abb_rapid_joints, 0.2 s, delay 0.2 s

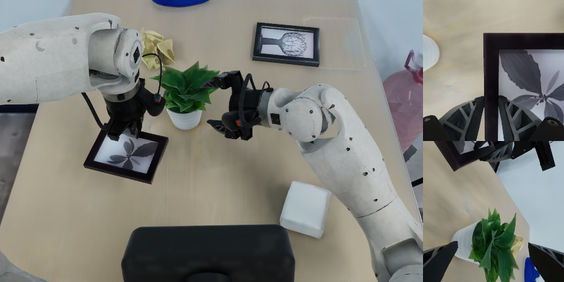R joints -61 -60 62 -104 -26 -6 56, 493 8 197, 43 75 -50, 55 22 80, 79. L joints 149 55 -136 -93 -36 25 -62, 437 176 172, 0 0 -100, -97 26 0, 15. Camera -6 -6 847, 53 2 -85, 1 -100 -1
T_ROB_R: MoveAbsJ [-61.2,-60.2,61.6,-104.0,-26.4,-6.3,56.2], vmax, fine, tool0;
T_ROB_R: g_MoveTo 78.7;
T_ROB_L: MoveAbsJ [149.1,54.6,-135.7,-93.4,-36.4,25.2,-62.2], vmax, fine, tool0;
T_ROB_L: g_MoveTo 15.2;

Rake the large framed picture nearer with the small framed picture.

T_ROB_R: MoveAbsJ [-59.6,-46.3,45.8,-122.0,-31.6,-17.6,47.4], vmax, fine, tool0;
T_ROB_R: g_MoveTo 79.6;
T_ROB_L: g_MoveTo 0.4;
